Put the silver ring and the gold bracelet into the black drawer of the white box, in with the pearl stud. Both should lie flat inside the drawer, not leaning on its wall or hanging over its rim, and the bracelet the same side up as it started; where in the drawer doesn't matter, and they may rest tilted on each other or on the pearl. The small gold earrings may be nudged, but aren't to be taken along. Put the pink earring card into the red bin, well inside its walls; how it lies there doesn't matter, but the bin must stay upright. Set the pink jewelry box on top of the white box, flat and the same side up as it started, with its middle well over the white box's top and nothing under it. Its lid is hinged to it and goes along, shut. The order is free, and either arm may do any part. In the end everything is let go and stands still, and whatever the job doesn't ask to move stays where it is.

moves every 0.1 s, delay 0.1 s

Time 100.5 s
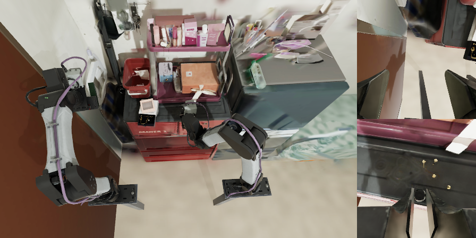C563 R512729376480537591598500522018 L406675359491577563599499515086

R500501500500500500491
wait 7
R499494500501500501490
R498486502502500502490
R492467504506500506490
R488448507509500510490
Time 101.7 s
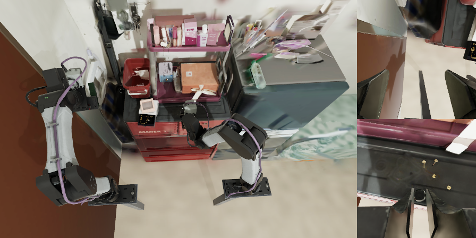C563 R512729376480537591598500522018 L406675359491577563599499515086

R472437506509498511490
R459431505508496510490
R449446499503494506490
R452467492498493500490
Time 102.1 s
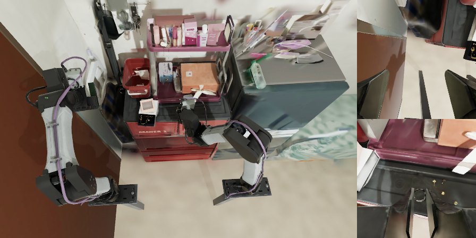C563 R501713379472526592596507527018 L406675359491577563599499515086

R463484490495494496490
R465494489493495494490
R463501487492494493490
R463506486492494493490
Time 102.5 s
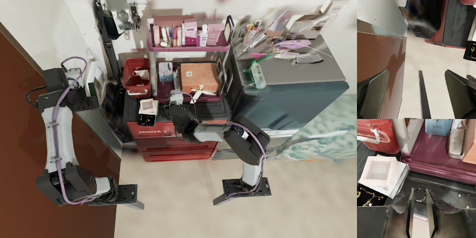C563 R488706378466528590594507533018 L406675359491577563599499515086

R464513482491494493490
R466515481491494493490
R474513484492495494490
R478513483493495495490
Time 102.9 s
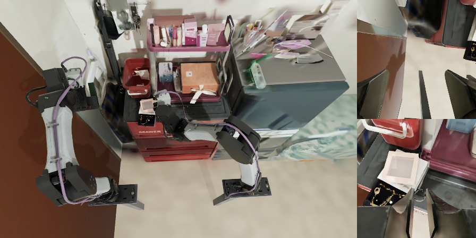C563 R476709374461534586592504540018 L406675359491577563599499515086

R482512484494496495490
R482512485494496496490
R486509487495497497490
R489507488495498497490
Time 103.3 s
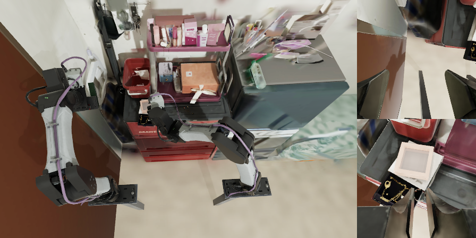C563 R471712371459539583590503543018 L406675359491577563599499515086

R491506490496498498490
R490506490496498498490
R490507489496498498490
R489506489497498498490
